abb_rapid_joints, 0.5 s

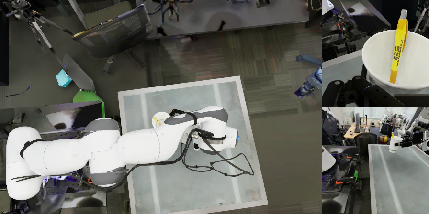R joints 0 60 1 -61 23 60 23, 508 109 138, -84 35 -42, 40 92 -4, 81. Camera 496 -25 1256, 2 18 -98, 99 -12 0
MoveAbsJ [-0.4,59.6,0.6,-61.4,23.1,60.4,22.9], vmax, fine, tool0;
g_MoveTo 80.7;

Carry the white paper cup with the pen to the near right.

MoveAbsJ [0.0,58.6,0.0,-62.7,6.1,57.0,3.9], vmax, fine, tool0;
